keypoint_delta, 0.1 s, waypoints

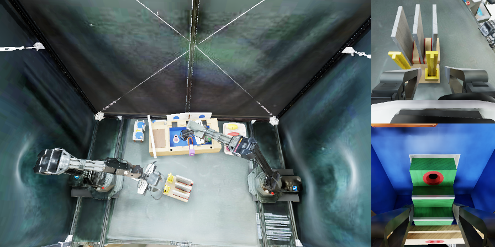R 167 1187 474, 50 87 5, -8 -2 100, 50. L -104 1103 162, 67 71 -23, -32 -1 -95, 38. Camera 1249, 2 90 43, 100 -3 0

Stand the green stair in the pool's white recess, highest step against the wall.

R499504502503498481501501511 L500499499502500501501500501
